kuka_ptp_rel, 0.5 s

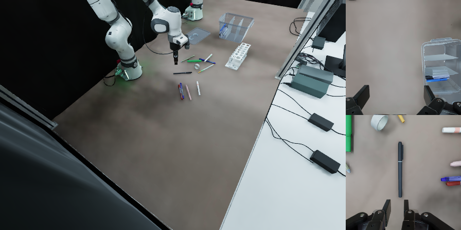R joints 22 -17 9 -164 4 147 -10, 302 -349 119, -1 0 -100, 58 -81 0, 25. L joints 5 -1 -9 -90 4 88 1, 550 524 478, -1 7 -100, -7 -99 -7, 88. Camera 854 -1146 862, -34 44 -83, 83 55 -6

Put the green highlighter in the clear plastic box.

R: PTP_REL {A1 1.04, A2 1.63, A3 4.58, A4 7.68, A5 0.78, A6 -6.01, A7 5.64}
R: GRIP(44.0)
